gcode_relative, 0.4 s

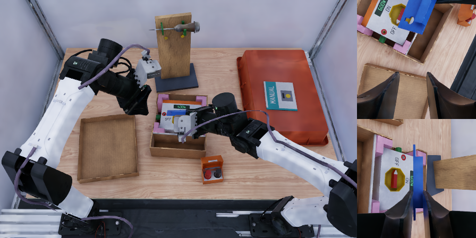R 294 -8 208, 45 78 -44, 70 0 72, 13. L 288 126 263, 19 -65 -74, -91 -40 11, 37. Camera -164 10 947, 51 2 -86, 1 -100 -1

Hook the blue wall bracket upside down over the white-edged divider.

T1 G91 G1 X-1.0 Y6.2 Z-4.3 A1.0 B16.3 C-1.8 S0.0
T2 G91 G1 X-0.4 Y0.1 Z0.1 A0.0 B0.1 C0.3 S38.1
